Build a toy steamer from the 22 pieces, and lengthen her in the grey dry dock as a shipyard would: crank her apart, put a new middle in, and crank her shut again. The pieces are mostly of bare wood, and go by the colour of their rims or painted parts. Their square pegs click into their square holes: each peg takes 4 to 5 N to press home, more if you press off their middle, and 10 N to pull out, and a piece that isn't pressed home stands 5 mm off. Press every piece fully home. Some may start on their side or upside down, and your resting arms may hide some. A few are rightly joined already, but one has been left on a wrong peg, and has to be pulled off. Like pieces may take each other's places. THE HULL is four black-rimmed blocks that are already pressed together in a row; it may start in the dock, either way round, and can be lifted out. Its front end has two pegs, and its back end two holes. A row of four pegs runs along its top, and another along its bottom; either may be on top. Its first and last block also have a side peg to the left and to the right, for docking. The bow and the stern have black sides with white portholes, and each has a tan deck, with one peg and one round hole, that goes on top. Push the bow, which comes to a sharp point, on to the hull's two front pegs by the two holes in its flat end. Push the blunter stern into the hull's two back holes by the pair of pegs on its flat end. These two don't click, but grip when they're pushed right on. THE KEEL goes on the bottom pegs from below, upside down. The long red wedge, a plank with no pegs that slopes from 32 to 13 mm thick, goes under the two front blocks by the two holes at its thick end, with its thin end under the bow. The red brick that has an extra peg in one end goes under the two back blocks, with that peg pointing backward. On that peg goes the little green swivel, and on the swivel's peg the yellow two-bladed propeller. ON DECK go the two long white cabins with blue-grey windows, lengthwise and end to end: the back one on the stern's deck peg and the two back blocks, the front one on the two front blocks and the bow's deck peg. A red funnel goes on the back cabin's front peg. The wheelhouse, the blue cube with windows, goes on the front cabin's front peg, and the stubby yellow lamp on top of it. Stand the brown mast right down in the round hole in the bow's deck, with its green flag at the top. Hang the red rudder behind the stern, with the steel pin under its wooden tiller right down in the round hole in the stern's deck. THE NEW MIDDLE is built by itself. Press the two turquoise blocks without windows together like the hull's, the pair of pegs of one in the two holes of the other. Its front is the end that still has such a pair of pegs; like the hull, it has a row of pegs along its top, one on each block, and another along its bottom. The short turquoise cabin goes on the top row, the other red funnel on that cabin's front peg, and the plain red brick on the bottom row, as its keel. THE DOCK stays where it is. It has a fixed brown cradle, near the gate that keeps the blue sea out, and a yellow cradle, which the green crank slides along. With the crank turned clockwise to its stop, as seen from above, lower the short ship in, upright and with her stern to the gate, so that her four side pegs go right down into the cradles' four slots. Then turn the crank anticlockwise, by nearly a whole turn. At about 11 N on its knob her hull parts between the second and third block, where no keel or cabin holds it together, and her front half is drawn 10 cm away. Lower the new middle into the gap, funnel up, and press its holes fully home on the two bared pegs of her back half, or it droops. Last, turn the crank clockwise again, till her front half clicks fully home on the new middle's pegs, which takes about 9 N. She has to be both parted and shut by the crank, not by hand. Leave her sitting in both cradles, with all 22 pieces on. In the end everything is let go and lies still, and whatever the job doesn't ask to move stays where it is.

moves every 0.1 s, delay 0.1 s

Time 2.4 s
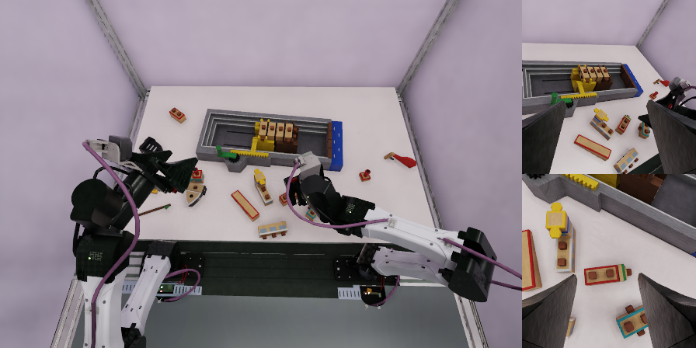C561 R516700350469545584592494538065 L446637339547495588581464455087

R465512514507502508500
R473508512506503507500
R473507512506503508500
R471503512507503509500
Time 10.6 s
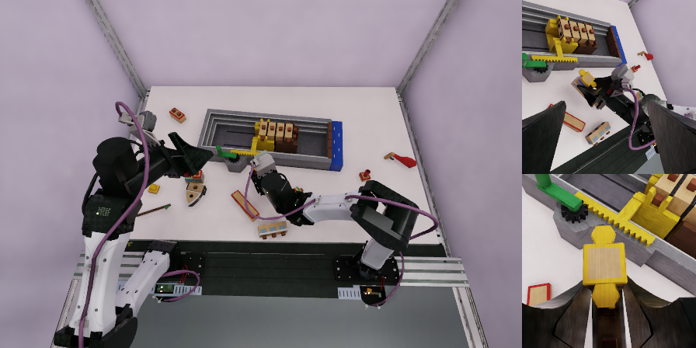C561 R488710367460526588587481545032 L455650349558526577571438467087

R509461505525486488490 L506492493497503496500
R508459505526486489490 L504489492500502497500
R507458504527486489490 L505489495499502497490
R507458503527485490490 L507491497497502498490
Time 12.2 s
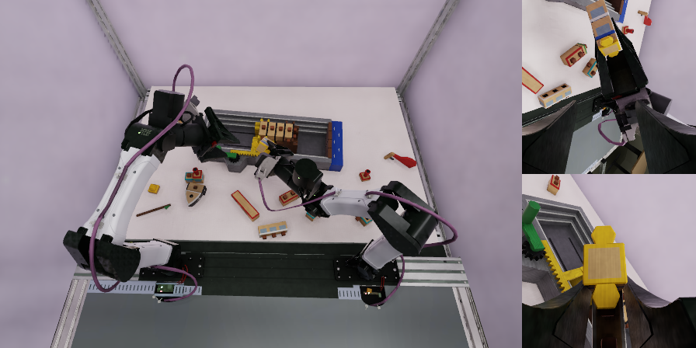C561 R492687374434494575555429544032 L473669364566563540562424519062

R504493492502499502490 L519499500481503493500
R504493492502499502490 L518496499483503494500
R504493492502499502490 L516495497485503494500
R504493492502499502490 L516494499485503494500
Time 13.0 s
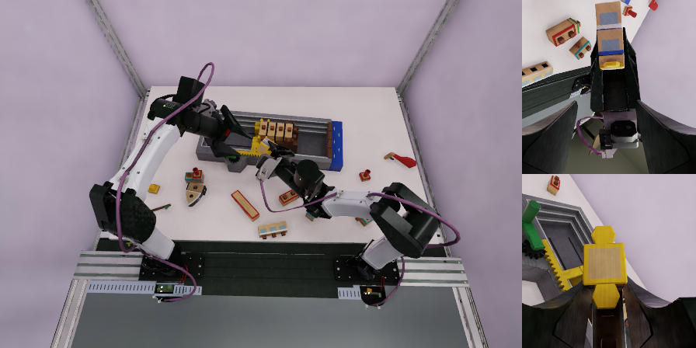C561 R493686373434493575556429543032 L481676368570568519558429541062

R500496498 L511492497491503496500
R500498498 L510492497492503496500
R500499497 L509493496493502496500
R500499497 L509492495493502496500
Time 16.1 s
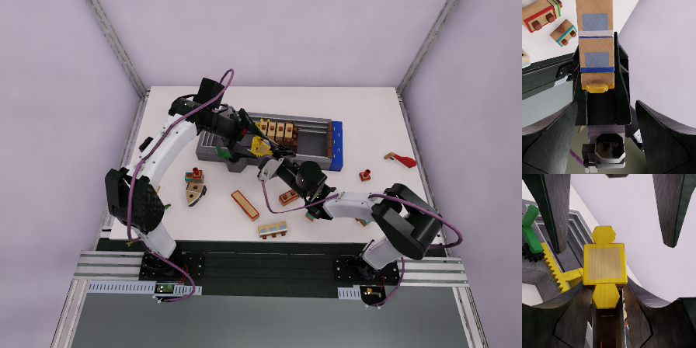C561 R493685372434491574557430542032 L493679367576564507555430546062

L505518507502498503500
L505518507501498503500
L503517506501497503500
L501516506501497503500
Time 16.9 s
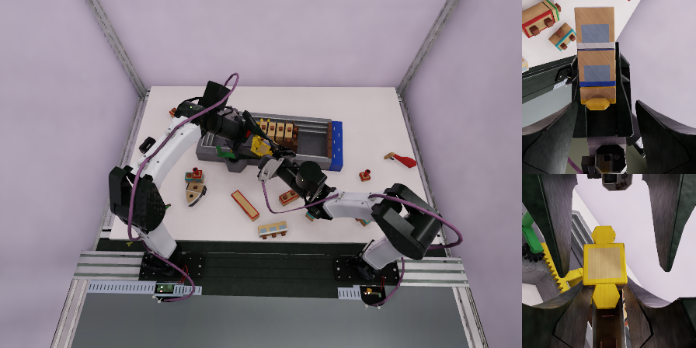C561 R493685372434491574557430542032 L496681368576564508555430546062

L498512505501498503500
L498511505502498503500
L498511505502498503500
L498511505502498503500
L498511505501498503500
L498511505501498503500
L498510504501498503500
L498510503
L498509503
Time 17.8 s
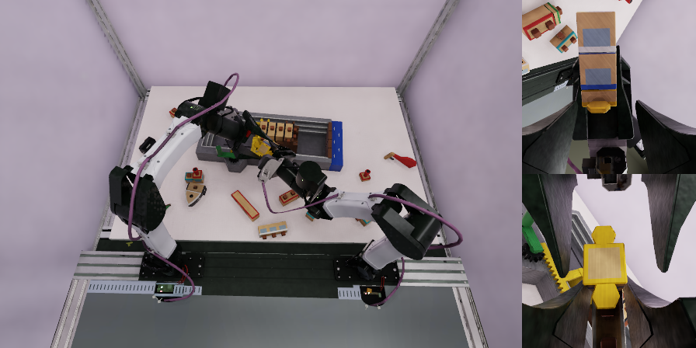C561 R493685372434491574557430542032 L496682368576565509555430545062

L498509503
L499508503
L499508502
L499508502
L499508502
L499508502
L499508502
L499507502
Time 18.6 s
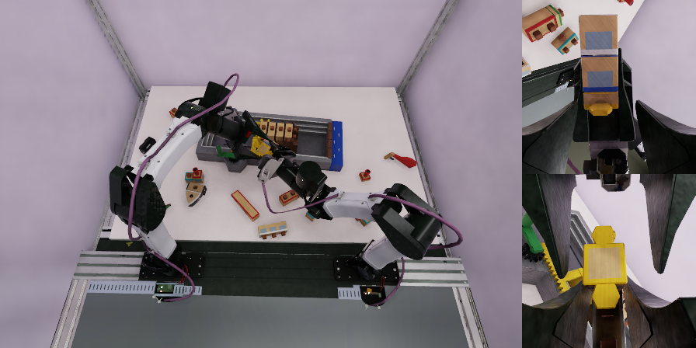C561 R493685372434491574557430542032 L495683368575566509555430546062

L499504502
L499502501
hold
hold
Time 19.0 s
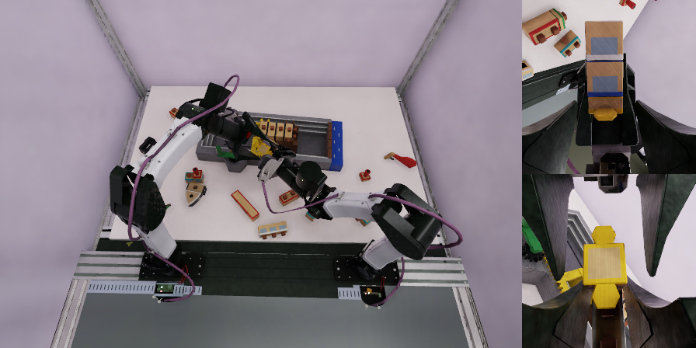C561 R493685372434491574557430542032 L495684369574566510556431546062

hold
hold
hold
L500499500500500500460
L500499500500500500460
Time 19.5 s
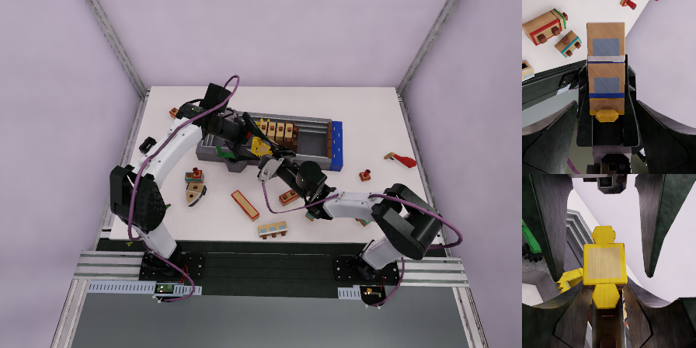C561 R493685372434491574557430542032 L495684369574566510556431546051

L500499501500500500460
L499500500500500500470
L499499500500500500471
L500500500500500500471
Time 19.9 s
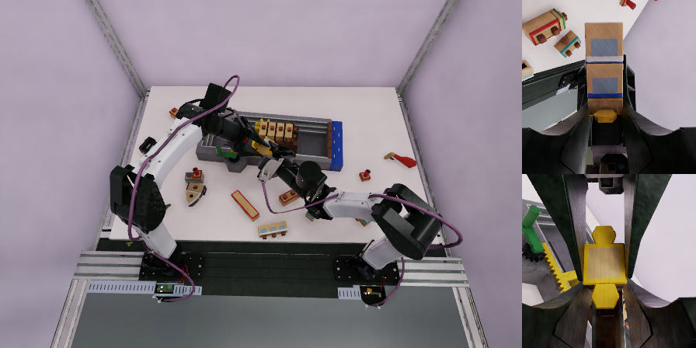C561 R493686372433491574557429543031 L495684369574566510556431546030

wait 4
R511524507494506493490 L503489488498504496490
R523548512488511487490 L506478475495508492490
R522547512488511487490 L506478475495507492490
R521547511488510487490 L506479476495507492490
R521547511488510487490 L506479476495507492490
R521546510488510487490 L506479476495507492490
R521546511488510487490 L506479476495507492490
R520547511488510487490 L506479476495507492490
R520546511488510487490 L505479477496507492490
R520546511488510487490 L505480477496507492490
R520547511488510487490 L505480478496507492490
R520547511488510487490 L505480479496507492490
R520548511488510487490 L505481479496507492490
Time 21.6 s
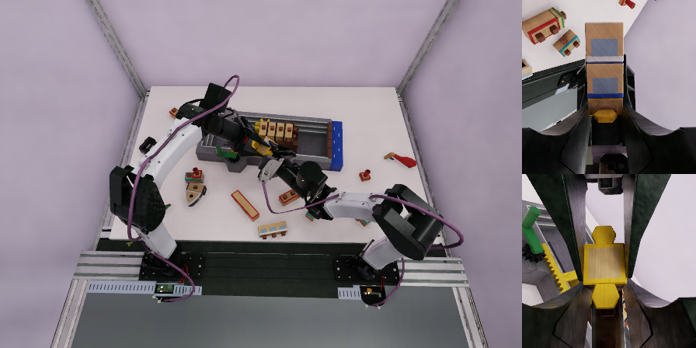C561 R493685372433491574557430543031 L495683368574566510555431546030

R520548511488510487490 L505481479496507492490
R520548511488511487490 L505481479496507492490
R520548511488511487490 L505481479496507492490
R520548511488511487490 L505481479496507492490
R520548512488511487490 L505482480496507492490
R521550513487511487490 L506483481496507493490
R521552513487511486490 L506485482496507493490
R521553513487511486490 L506486482495507493490
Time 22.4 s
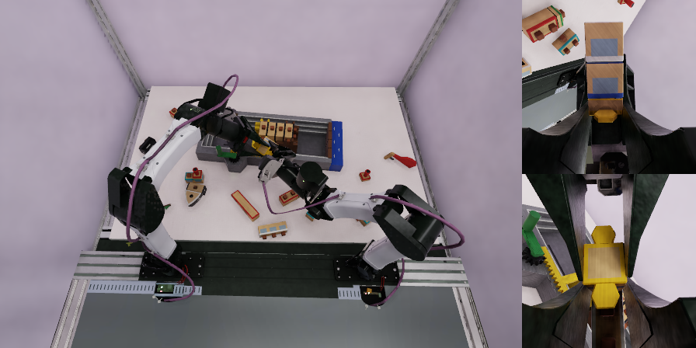C561 R493684371433489573557430542031 L495682368575566510555430546030

R521553513487511486490 L506486482495507493490
R521553513487511486490 L506486482496507493490
R521553514487511486490 L506486482496507493490
R521552514487511486490 L506486483496507493490
R521552514487511486490 L506486483496507493490
R521553514487511486490 L506486483496507493490
R521553514487511486490 L506486483496507493490
R521553514487511486490 L506486483496507493490
R500500500500500500490 L500500500500500500490
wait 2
R502504503
R503506504 L501503501
R502506504 L502504501
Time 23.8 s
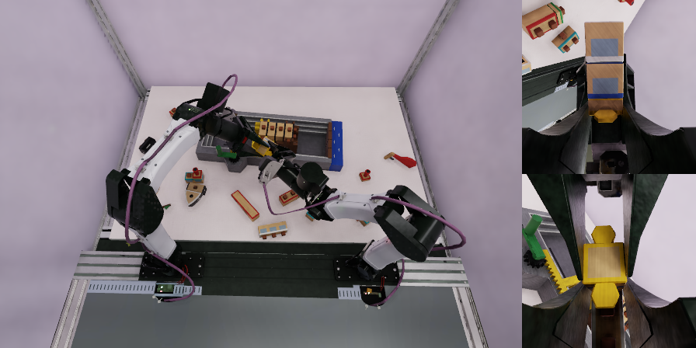C561 R493683370432488572557430542031 L495681367575566510555430546030

R503506504 L501504502
R502506504 L501503501
R502506504 L501501500
R503506504 L500500500
R503506504
R502506504
R502506504
R503506504
R503506504
R503506504
R503506504
R503506504
R503506504
R502506504
R502506504
R502506504
R502506503
R502507504
R502507504
R502505503
R501502501500500499490
R500500500
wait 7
R515536510491508490490 L505493489497504495490
R530570520482516481490 L509485478494509491490
R545593522476522474490 L511472465492513486490
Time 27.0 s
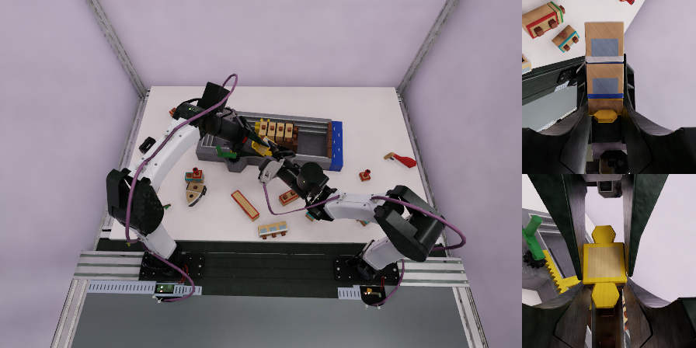C561 R493683371432488572557430542031 L495681367575566510555431546031

R560615523471527467490 L512459452490517482490
R560612520470527469490 L511454448492517480490
R556605515470524472490 L510454452497516481490
R531560498483514481490 L502466475502505490490
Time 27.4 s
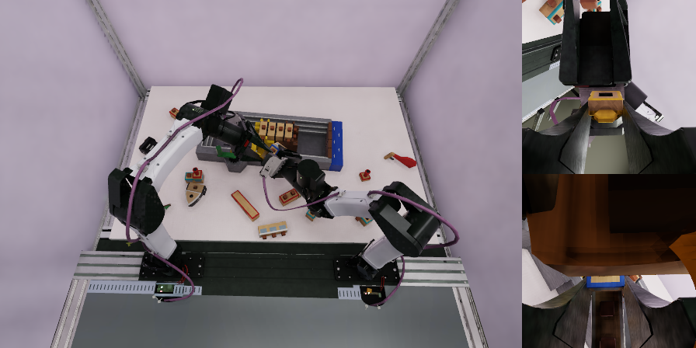C561 R501697377443507582555429544031 L498678359581559496554429546030

R531559498485514478490 L502467474499504492490
R529558500488513478490 L501467473495504493490
R527557501490511479490 L501466473492504493490
R525557502489508482490 L500465474492506491490
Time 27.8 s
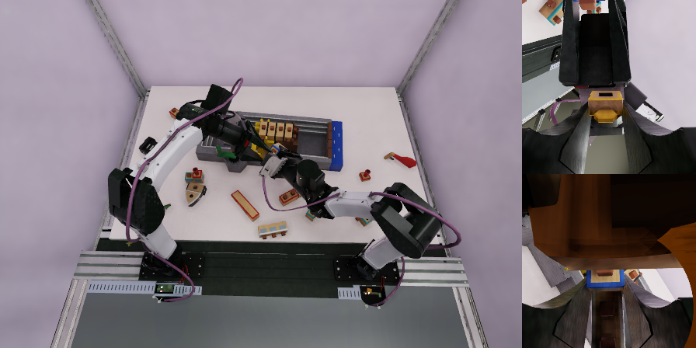C561 R502697376444508583555429543031 L498678359581559496554429546030

R524558504489507484490 L500465476492508489490
R525563503485507485490 L501468477496508487490
R527566501482508485490 L502470478498508486490
R530567499480510483490 L502471479500506487490
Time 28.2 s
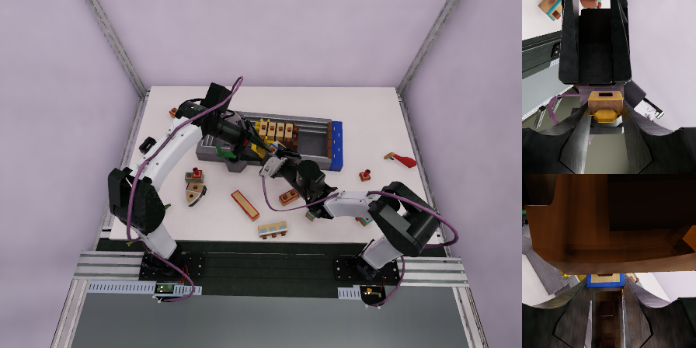C561 R501695377443503582556428542031 L498677359581559495554429545031

R532568498479512481490 L503472478502504488490
R518547496485508485490 L501485490503498496490
R518543497487508485490 L501483489502499496490
R517540498489508487490 L501480488502500496490
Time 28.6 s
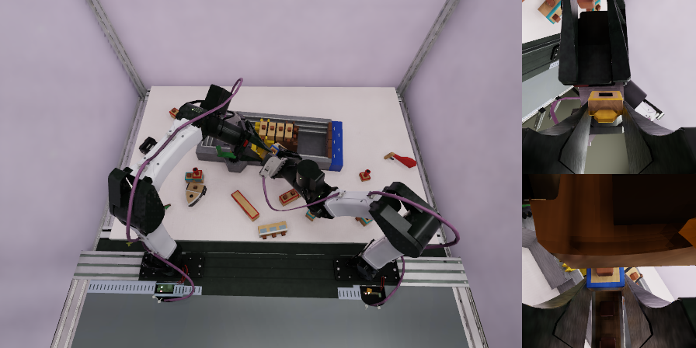C561 R501698376444508582554429544031 L498678359581558495553428545031

R517541499489507487490 L501479488503500496490
R516541499489507487490 L501479488503500496490
R516541499489507487490 L501479488503500496490
R516541499489507487490 L501480488503500496490
R516541499489507487490 L501479488503500496490
R516541499489507487490 L501480488503500496490
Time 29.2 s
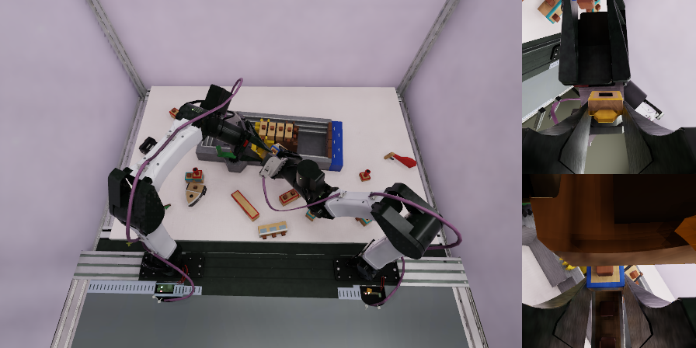C561 R502697376444508582555429544031 L498678359582558496553428545031

R516543500489507487490 L501482489502500496490
R516544500489507486490 L501483490502500496490
R516544500489507486490 L501483490502500496490
R516544500489507486490 L501483490502500496490
R516544500489507486490 L501483490502500496490
R517544500488508486490 L501483490502500496490
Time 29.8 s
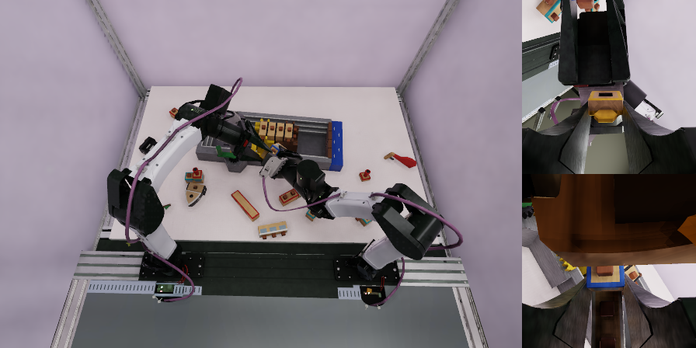C561 R501697376444507582555429544031 L498677359582557496553428545031

R517545500488508486490 L501484490502500497490
R517546501488508486490 L501486491501500497490
R517547501488508486490 L501487492
R518547501488508486490 L501488492
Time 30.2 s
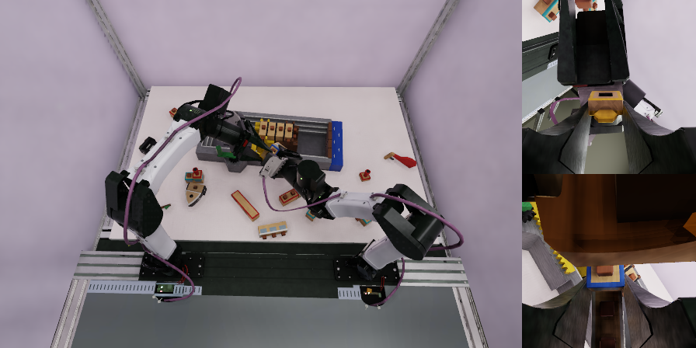C561 R501696376443506582555429543031 L498676359582557497552427544031

R518547501488508486490 L501488492
R518547501488508485490 L501488492
R518548501488508485490 L501488492
R518548501488508485490 L501488492
R518547501488508486490 L501488492
R518548501488508485490 L501488492
R518549501487508485490 L501490492
R518550501487508485490 L501490492
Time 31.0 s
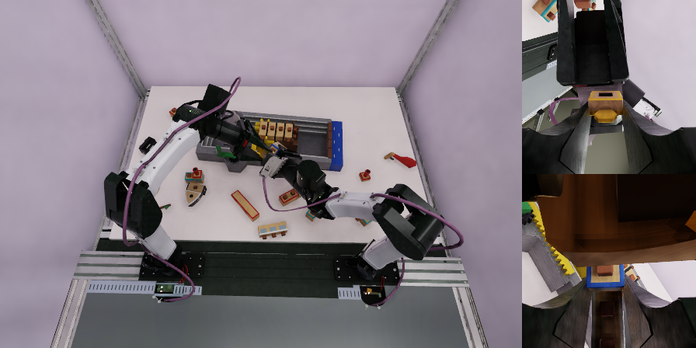C561 R501695376443505582556429543031 L498675358582556498552426544031

R518550501487508485490 L501490492
R518550501487508485490 L501490493
R518549501487508485490 L501490493
R518550501487508485490 L501490493
R518550501487508485490 L501490492
R519550501487508485490 L501490493
R518550501487508485490 L501490493
R518550501487508485490 L501490493
R500500500500500500490 L500500500500500500490
hold
R501503500
R501505500
R501506501
R501506501
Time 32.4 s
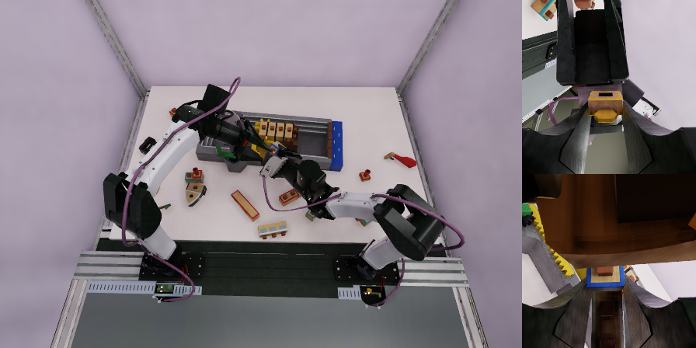C561 R501694376443504582556429543031 L498675358583556497551426544031

R501506501
R505506495
R510506488
R515506481 L500502501
R518508477498501498490 L498503503
R516510479497501498490 L496505508501497502490
R512511481497500498490 L494507512503496504490
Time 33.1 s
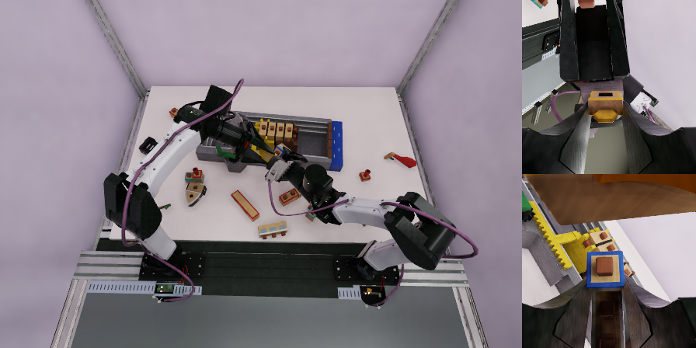C561 R506693371444503583557429541031 L500673354585553491550426544031

R509510484497500498490 L494509515504495505490
R506510485497500498490 L494511516504494505490
R505509486497499498490 L495511518505494506490
R503508486 L495511519506493506490
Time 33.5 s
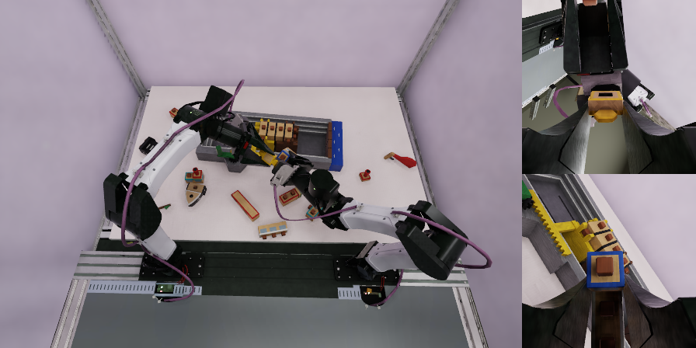C561 R509693368445504583557429541031 L500672353585551489550426545031

R503508486 L495513519506493506490
R502506486 L494513520506493507490
R499504487 L494515522506492507490
R496502489500497501490 L494518524506492508490
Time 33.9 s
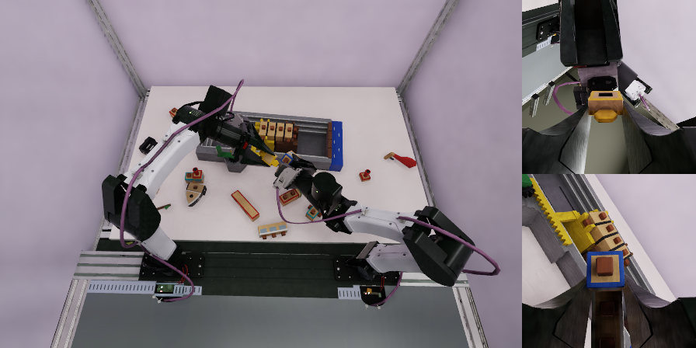C561 R512695366446507584556428542031 L500670352586550488549425544031

R494501491500497501490 L495518525506492508490
R494502492500497501490 L495519525506491508490
R494501493500497501490 L495519525506491509490
R493501493500497501490 L494519525506491509490
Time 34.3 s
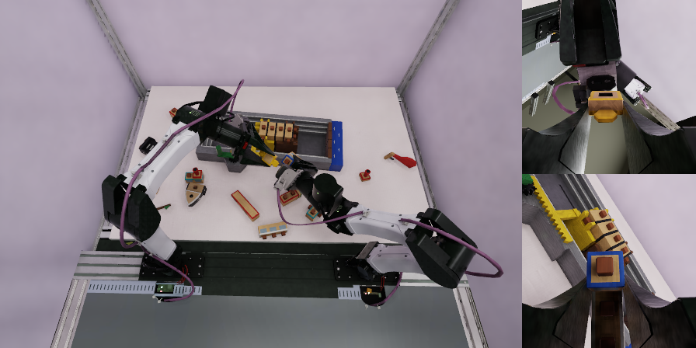C561 R512695365447507584556428542031 L500670351586549488549425544031

R493501493500497502490 L494519525506491509490
R493501493500496502490 L494519525506491509490
R493500493500496502490 L495519525506491509490
R493500493500496502490 L495519525506491508490
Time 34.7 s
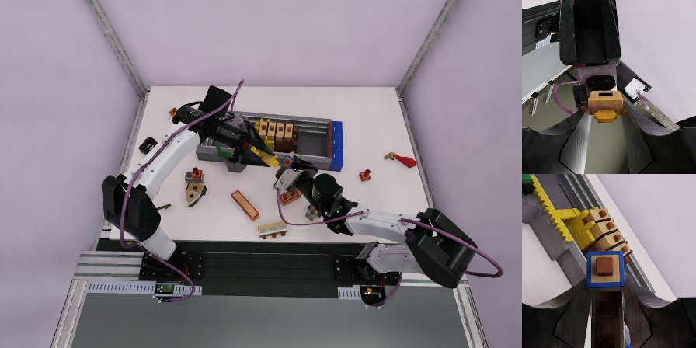C561 R512695365447507584556428542031 L500670351586549488549425545031

R493500493500496502490 L495519525506491508490
R493500493500496502490 L495519525506491508490
R493500493500496502490 L495519525506492508490
R493499494500496502490 L495519524506492508490
R494497495501497502490 L495519524506492508490
R495496497501498502490 L496519524506492508490
R496496498 L496519524506492508490
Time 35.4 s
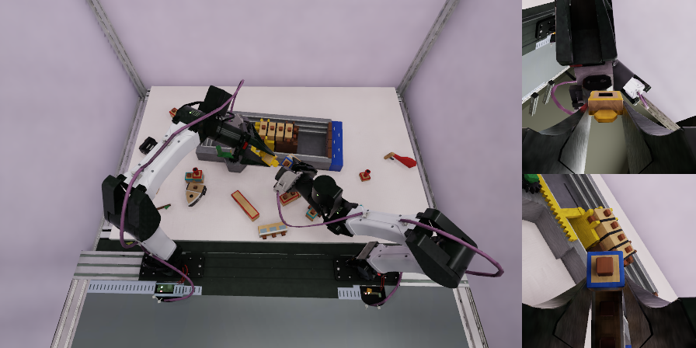C561 R512696364445508583555428543031 L500670351586549488549425545031

R497495499 L496519524506492508490
R498495499 L496519524506492508490
R498495499 L496519524506492508490
R498495499 L496519523506492509490
R498496499 L496518521505492508490
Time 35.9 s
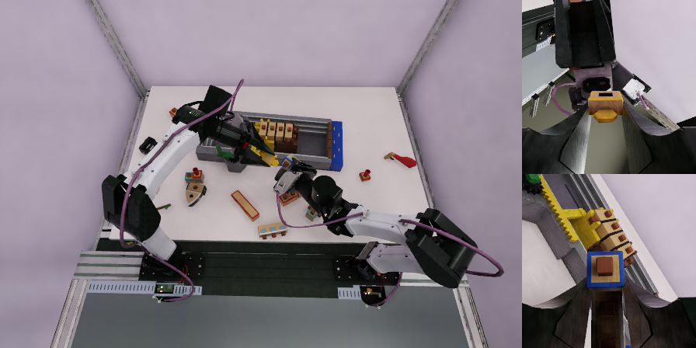C561 R511696364445508583555429543031 L500671353586550490549425544030

R498497499 L496517518504494507490
R498497500 L497515515503495507490
R498497500 L497515513502495506490
R498497500 L497515513502495506490
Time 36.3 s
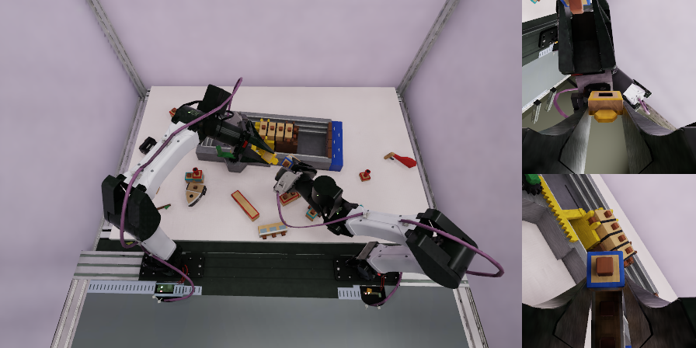C561 R511696364445508583555429543031 L500671354586551492549424543031

R498497499 L497514513502495506490
R498496500 L497514512502495506490
R498497500 L497514512502495506490
R498497500 L497514512501495506490
R498497500 L497514512501496506490
R498497500 L497514511501496506490
R498497500 L497514511501496506490
R498497500 L497514511501496506490
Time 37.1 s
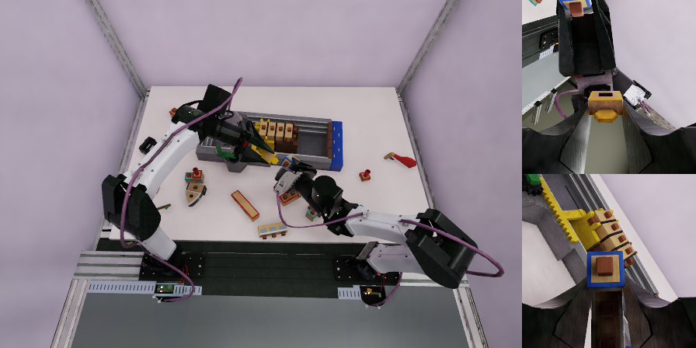C561 R511696364445507583556429543031 L500671354586551493549424543031

R498498500 L497514511501495506490
L497514511501495506490
L497514511501495506490
L497514511501496506490
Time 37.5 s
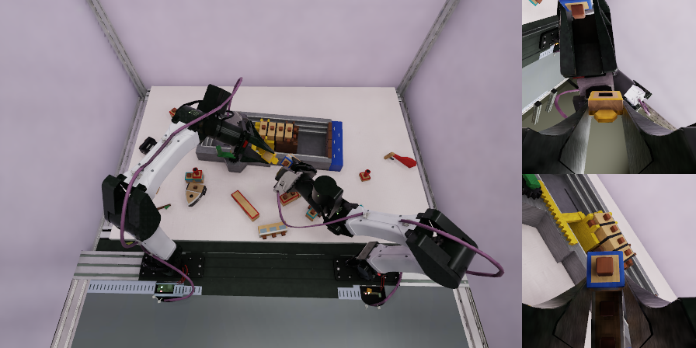C561 R511695364445506583556429543031 L500671354586551493549424543031

L498510508501497505490
L500503502500499501490
L500498498500501499490
L500498498
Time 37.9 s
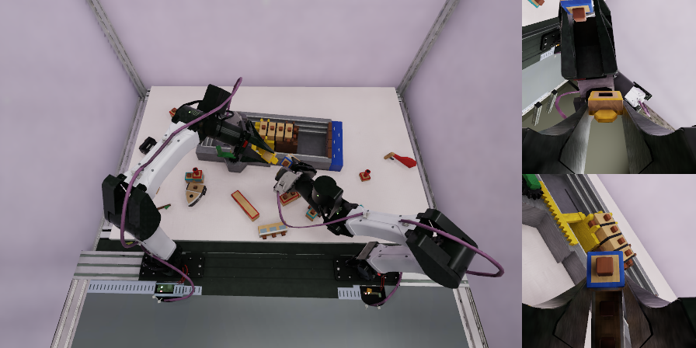C561 R511695364445506583556429543031 L499672355585552493549424543031

hold
hold
hold
hold
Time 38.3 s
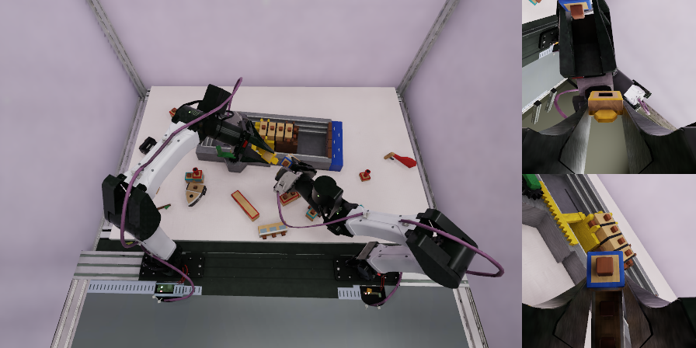C561 R511695364445507583556429543031 L499671355586551492549424542031

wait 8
L491501511500495500490
L481500522500491500490
L471501531500487500490
L466501535500485501490
L470501530500487501490
R496499501497500502490 L470501527500488500490
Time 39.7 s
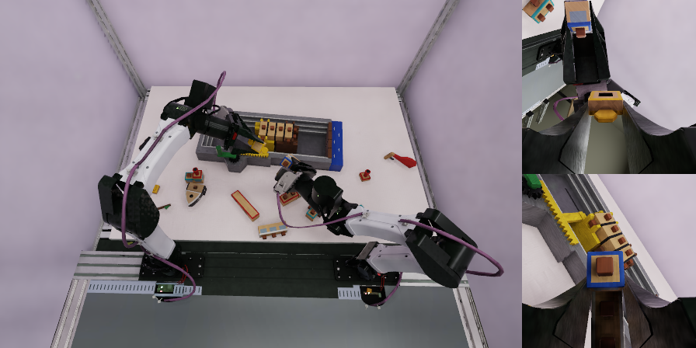C561 R511695364445507583556429543031 L490671365586551505542424549031

R492500501494500504490 L468501527500487500490
R490500502492500505490 L467501526500487500490
R486502504488500507490 L465501526500487500490
R484506504485501508490 L464501525499487500490
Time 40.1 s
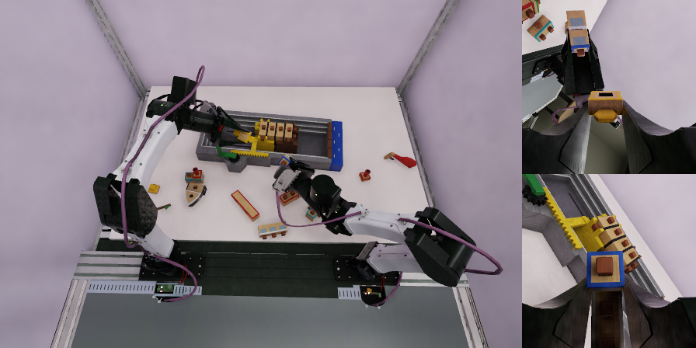C561 R508694364444507582559434546031 L479671374584551517535424554031

R485509503484501507490 L469501520499489500490
R482514503481501508490 L470501518499490500490
R481517503479502509490 L472501516499490500490
R478522504477502510490 L477501513499492500490
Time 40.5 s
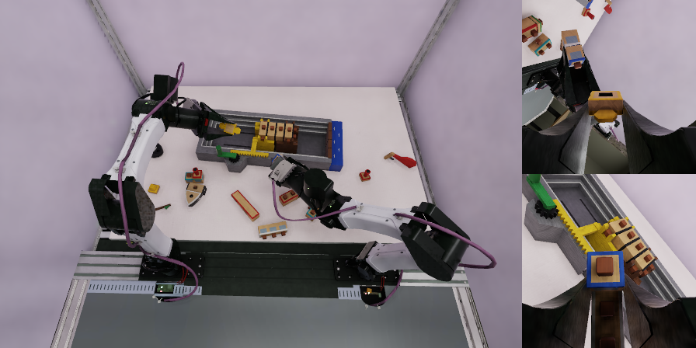C561 R503695366444514582566448554031 L469671380582551527529424558031

R477526503476503511490 L482502510499494500490
R477531502475504511490 L491502506499496500490
R478533502475504511490 L496502503
R485524501481503508490 L498502502
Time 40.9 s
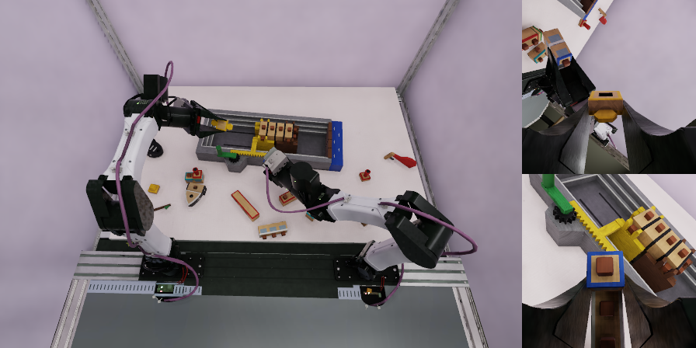C561 R495703368444525579572468561031 L465671383581551531526423559031

R487521501484503508490 L498502502
R489518500486504507490 L498502502
R488518502487504507490 L498502502
R491513502490503505490 L498502502
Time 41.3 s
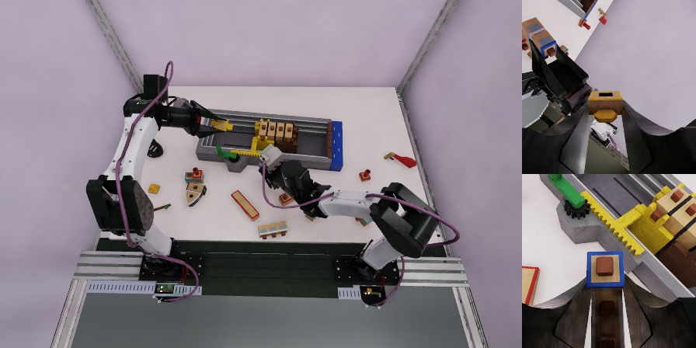C561 R492710369444532577576482563031 L465671383580551531526423559031

R493511501492503504490 L498502502
R494507501494502503490 L499502501
R494507502494502503490
R494507502494502503490
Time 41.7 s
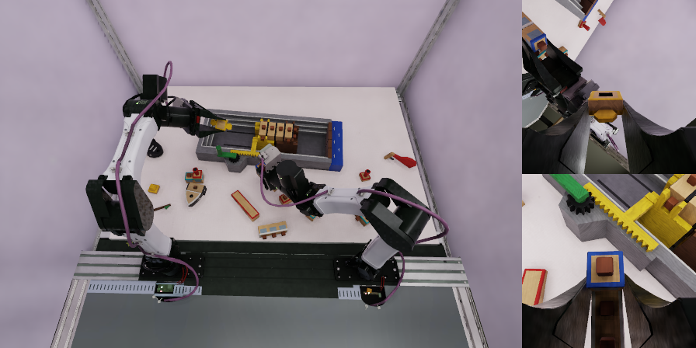C561 R490714369445535576578489562031 L464671383580551531525424559031

R494507502495502503490
R494506503495502502490
R494505503496502502490
R495501502497501502490
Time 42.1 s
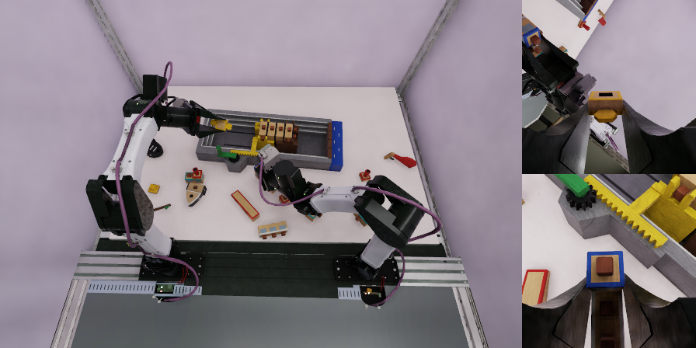C561 R489717369445538575579494561031 L464671383580551531525424560031

R497499501
R498498501
R499498502
R499498502
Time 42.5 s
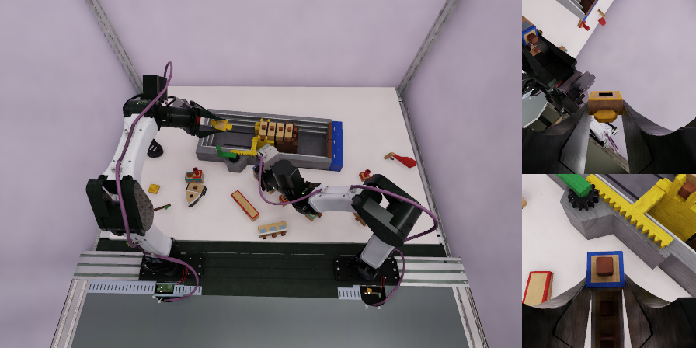C561 R488717369444538574579496561031 L464671383580551531525424560031

R499498502
R499498502
R500498502
R500498502
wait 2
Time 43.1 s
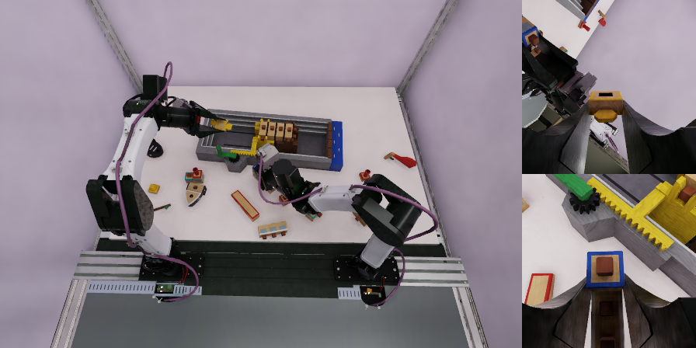C561 R487716369444537574579497561031 L464671383580551531525424560031

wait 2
R501507500
R502513500
R502520500
R502521500
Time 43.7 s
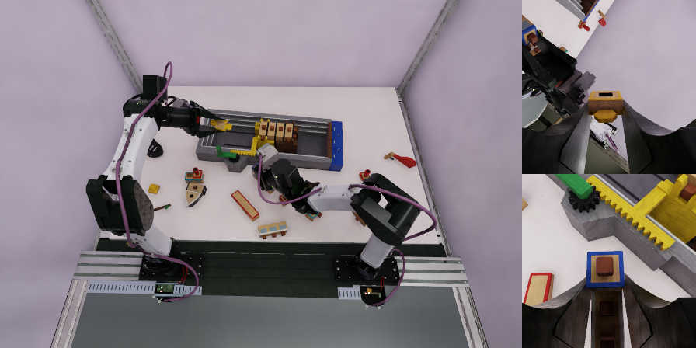C561 R487719369445539574579496561031 L464671383580551531525424560031

R502517500
R503515499
R504514498
R506515497
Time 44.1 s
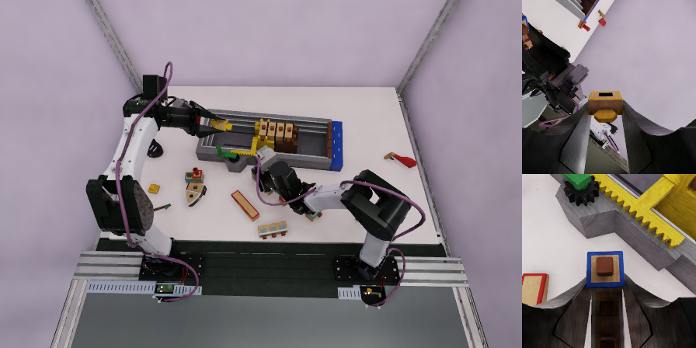C561 R486722370444538574579497561031 L464671383580551531525424560031

R507515496
R507515496
R507515496
R507513496
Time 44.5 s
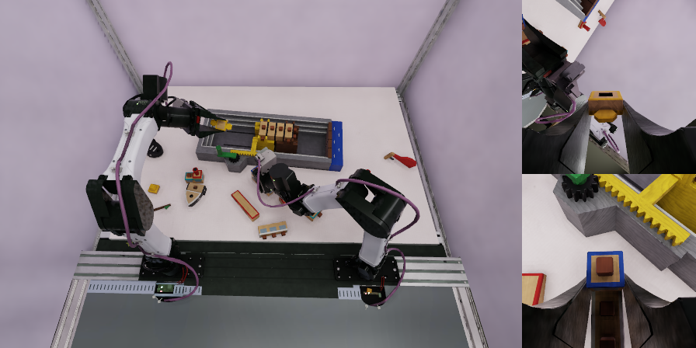C561 R486725371444538574579497561031 L464671383580551531525424560031

R507513495
R507511495
R507510496
R507510495
